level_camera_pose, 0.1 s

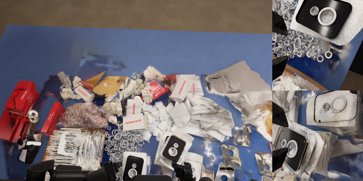R 280 1256 201, 10 85 52, -98 0 18, 49. L -131 1329 194, 2 96 29, -96 10 -27, 49. Camera 1527, 1 87 49, 100 -1 0
R570814300510585552402500518049 L467832298502596529404510473049

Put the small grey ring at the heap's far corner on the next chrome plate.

done
